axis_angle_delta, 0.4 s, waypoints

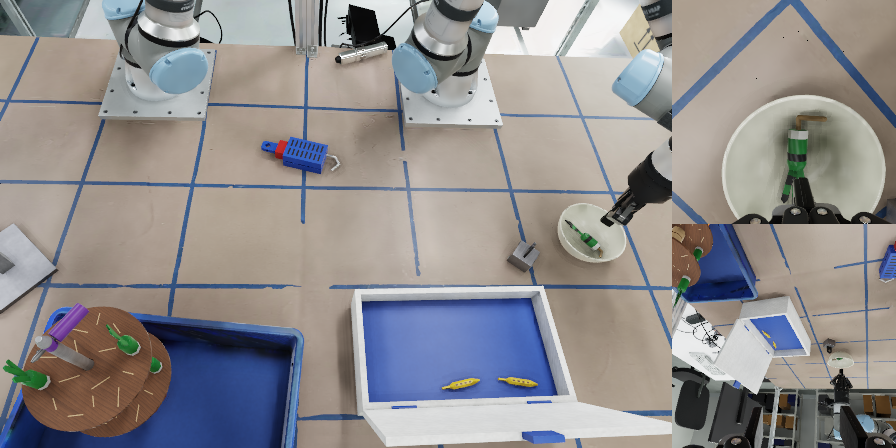R 389 -343 528, 30 72 -63, -95 30 -10, 55. L 453 603 101, 0 0 -100, 72 -69 0, 0. Camera 878 10 813, -50 6 -86, 2 100 6

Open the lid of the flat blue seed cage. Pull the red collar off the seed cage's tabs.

right position: -0.2 2.1 0.9; rotation: -0.97 -0.01 0.23 9.1
left position: 0.0 0.0 0.0
